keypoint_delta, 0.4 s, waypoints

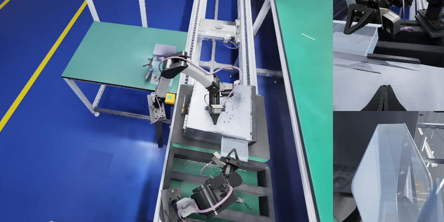R 348 899 236, 41 12 91, 2 -99 12, 30. L 265 861 390, 0 41 -91, -100 2 0, 0. Camera 1035, 0 88 47, 100 0 0

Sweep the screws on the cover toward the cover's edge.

R502501503500470505499529498 L561506485498506503498508503
